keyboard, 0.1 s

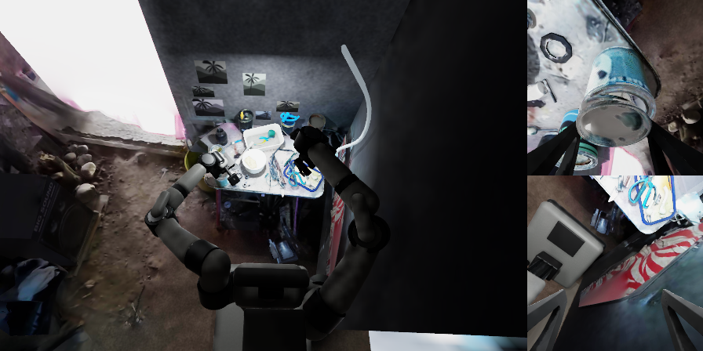R 189 894 497, -1 100 1, 76 0 65, 89. L -171 1199 635, -13 98 16, -75 1 -66, 59. Camera 1292, 2 89 46, 100 -2 0

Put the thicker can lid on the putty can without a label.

R> a6 f5 w5 q1 L> a2 f2 x12
